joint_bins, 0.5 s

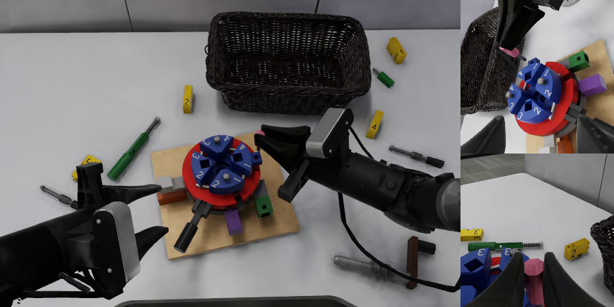R joints 23 99 -32 -43 -58 19, 322 -49 166, 54 83 -16, 84 -54 1, 13. L joints -47 49 -27 1 14 54, 186 93 220, 53 -66 -52, -77 -12 -63, 43. Camera -9 9 698, 50 -1 -87, -1 -100 1

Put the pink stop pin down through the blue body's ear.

131 130 132 135 127 123 0 128 128 128 128 128 128 112
